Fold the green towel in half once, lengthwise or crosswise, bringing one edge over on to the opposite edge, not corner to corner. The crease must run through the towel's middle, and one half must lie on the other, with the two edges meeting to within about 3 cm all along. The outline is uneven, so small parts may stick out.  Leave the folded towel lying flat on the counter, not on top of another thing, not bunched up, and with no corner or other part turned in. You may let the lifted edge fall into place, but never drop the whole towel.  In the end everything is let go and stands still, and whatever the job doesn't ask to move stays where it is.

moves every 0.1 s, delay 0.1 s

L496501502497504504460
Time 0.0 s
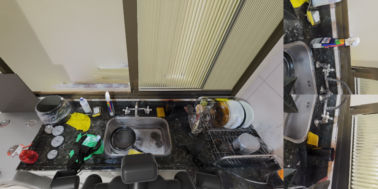C546 R568724365472524593596499529108e568745234 L407726359524526593597502475108e404740227

L493501505494508508460
L487501508492511512460
L485503508491513513460
L482506509489514515467e442456520
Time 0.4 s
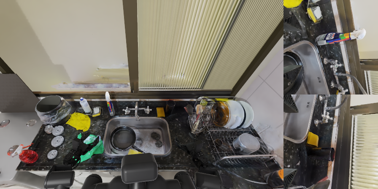C546 R568724365472524593596499529108e568745234 L405727361533538586592510461068e390733232

L481508509488515517477e446449522
L481511510487517518488
L480513510487518518500
L480516511486518519500
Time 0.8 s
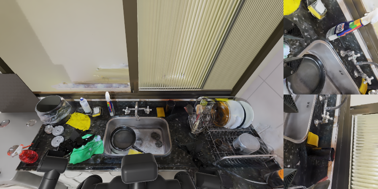C546 R568724365472524593596499529108e568745234 L397731365540563566572523435041e368711245

L480518511485518519500
L480519510485519519500
L479521510485519519500
L480522510485518519500
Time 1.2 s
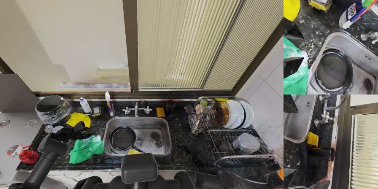C546 R568724365472524593596499529108e568745234 L389738370534585541544524413041e360692260

L480522509486517518500
L481522508486517517500
L481523508487516517500
L483522508488515515500
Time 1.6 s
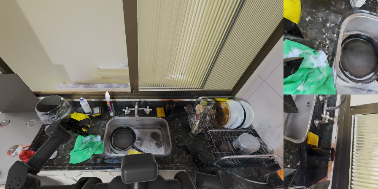C546 R568724365472524593596499529108e568745234 L383745373520596519518516403041e359679276

L484521506489514514500
L485520506490511512500
L488519505491510511500
L492512502495505506500
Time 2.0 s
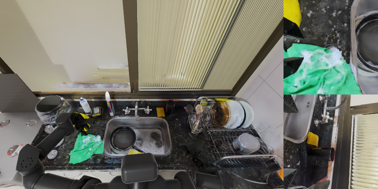C546 R568724365472524593596499529108e568745234 L377752377504600503497503400041e363672289

L497505499
L498502499
L499501499
hold
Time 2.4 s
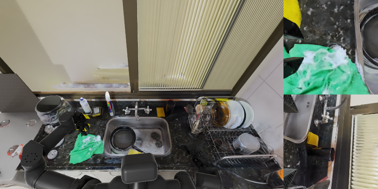C546 R568724365472524593596499529108e568745234 L376754377500600500495500400041e365672294

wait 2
L497516503500500500490
L495530507500500500490
L497530503499500501492
L499521500
L500512500
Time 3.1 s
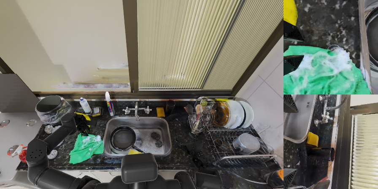C546 R568724365472524593596499529108e568745234 L375764379500600500494500400031e366673297

L500508500
L500504501500500500469
L500502500500500500469
L500500501500500500478
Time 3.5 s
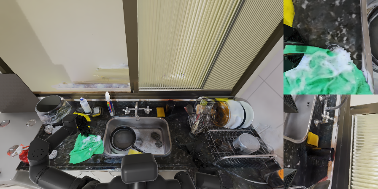C546 R568724365472524593596499529108e568745234 L375766378500600500495500400009e366673297

L501500501500500500492
L501500501500501500492
L501499500500501500492
L500499500
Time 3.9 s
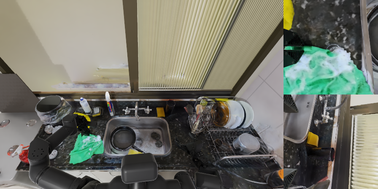C546 R568724365472524593596499529108e568745234 L375766378500600500494500400009e366673298

hold
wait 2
L500495500500499503492
L500491499501498507492
L503478495501495508492
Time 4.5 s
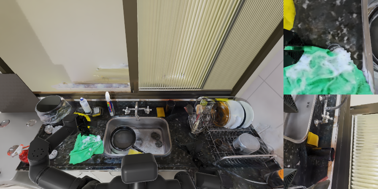C546 R568724365472524593596499529108e568745234 L374765378497600500496500400009e366673297

L505468490500492507492
L506460484503492504492
L506458477506494502492
L507459470509496500492
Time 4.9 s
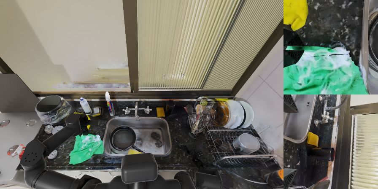C546 R568724365472524593596499529108e568745234 L375750371487599502507503400009e363673288

L509461467510498499492
L510468462512497498492
L510474462514495498492
L511490464516495497492
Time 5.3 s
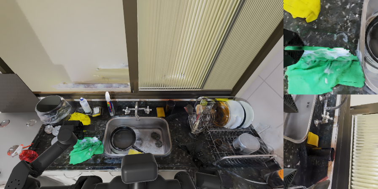C546 R568724365472524593596499529108e568745234 L377739357487598514512515402009e359684269

L510502467517495498492
L509517465515496497492
L508524466515498498492e533537426
L507528465515497498492e545528420
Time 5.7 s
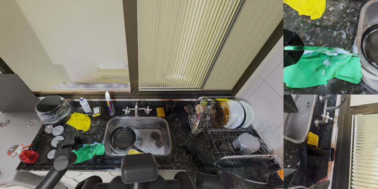C546 R568724365472524593596499529108e568745234 L381742343488591540519541411009e369708240

L506529462513495499492
L506529465512494498492
L507529468511495497492
L505527475509495496492
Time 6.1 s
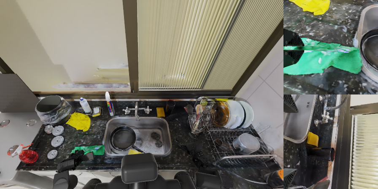C546 R568724365472524593596499529108e568745234 L382751332486582555524557421009e388715215

L503525480506494496492e551497469
L501515489503496498492e527499486
L501507494
L500502498
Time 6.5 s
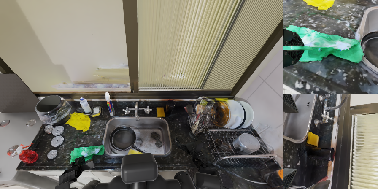C546 R568724365472524593596499529108e568745234 L383758326486578561531562428009e406715203

hold
hold
hold
L500500499499500500522
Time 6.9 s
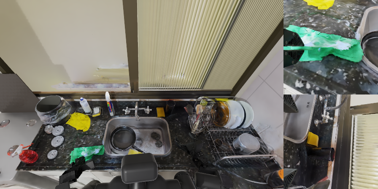C546 R568724365472524593596499529108e568745234 L383758326486578561531562428009e406714202

L500499499499500500522
L501493496499500500533
L502487493499500500522
L502475492494500499529
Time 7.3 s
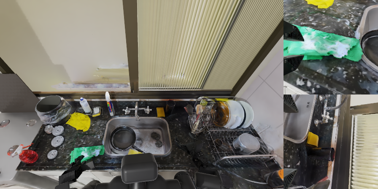C546 R568724365472524593596499529108e568745234 L384757325486579560531561427036e405714203

L501465492488500497520
L499456499486501498523
L498456502486501498515
L499465505491501499509
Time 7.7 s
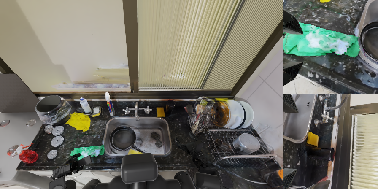C546 R568724365472524593596499529108e568745234 L385743320492591540534540415067e389712213

L498476505495501500500e464475526
L499489503e481480511
L497496500
hold
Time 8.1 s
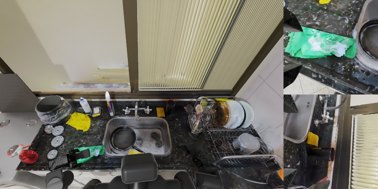C546 R568724365472524593596499529108e568745234 L385737322492593536533536413070e377707221

hold
hold
hold
hold
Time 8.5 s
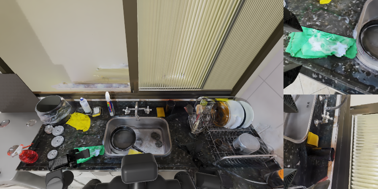C546 R568724365472524593596499529108e568745234 L384737321492593536533536413070e377707221

hold
hold
hold
hold
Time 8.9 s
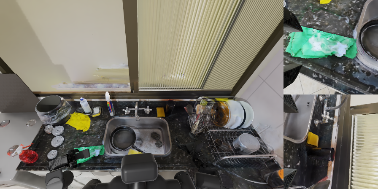C546 R568724365472524593596499529108e568745234 L384737321492593536534536413070e377707221

hold
hold
hold
hold
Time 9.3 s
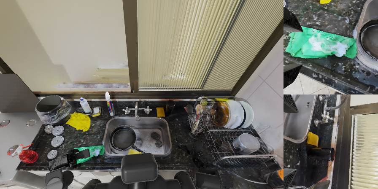C546 R568724365472524593596499529108e568745234 L384737321492593536534536413070e377707221

done
